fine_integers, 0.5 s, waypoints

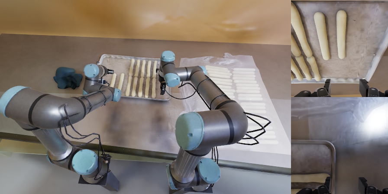R 506 -79 185, 1 0 -100, -100 3 -1, 53. L 630 325 209, 69 -3 -72, 4 100 0, 53. Camera -181 15 1080, 57 2 -82, 6 -100 2
50582,-7897,18471,-21796,22564,-146,5261,62964,32498,20916,424,23812,-219,5310

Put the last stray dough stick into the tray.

50471,-7909,18860,-21805,22582,-129,5285,62952,32504,20906,422,23817,-224,5369
